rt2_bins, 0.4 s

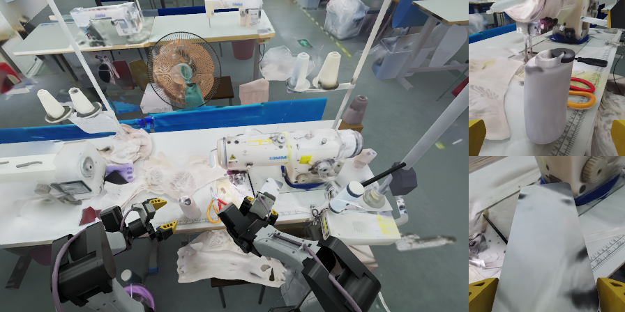R 329 -137 122, 75 -46 -47, -57 -81 -13, 70. L 346 196 100, 48 -87 -12, -87 -49 2, 90. Camera -52 -22 871, 64 -4 -77, -8 -100 -2

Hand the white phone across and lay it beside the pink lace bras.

0 125 145 139 126 128 217 133 128 128 128 128 128 128 12
